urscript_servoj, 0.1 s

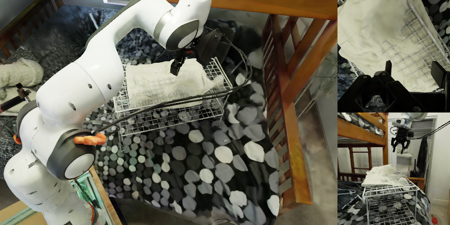R joints 9 5 4 -80 13 92 -111, 580 197 555, 4 26 -96, -83 -53 -17, 61. Camera 203 -330 1146, 31 50 -81, 85 -53 0
servoj([0.1629, 0.0931, 0.0703, -1.3996, 0.2299, 1.6141, -1.9291])
rq_move(78)

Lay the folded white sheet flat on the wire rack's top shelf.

servoj([0.1632, 0.1061, 0.0706, -1.3790, 0.2290, 1.6057, -1.9275])
rq_move(80)
